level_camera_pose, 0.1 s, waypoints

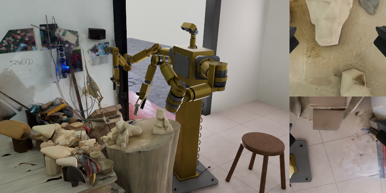R -260 755 2179, -2 100 -2, -36 1 93, 91. L -41 668 1531, -27 95 14, 39 -3 92, 87. Camera 841, 0 34 94, 100 0 0
R435689795498600498464501593091 L490667633473595514539497592087

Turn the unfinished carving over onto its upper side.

L480677632465591522536492593088
